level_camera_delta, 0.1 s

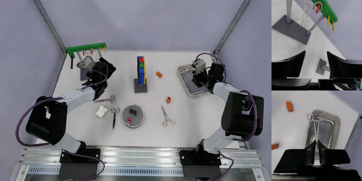R 355 767 544, -27 59 76, 87 -18 45, 9. L -182 689 564, -19 35 92, 72 -59 37, 82. Camera 854, -1 85 52, 100 1 0

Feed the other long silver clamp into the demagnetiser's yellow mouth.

R450452510525470486491 L548486492501487454499
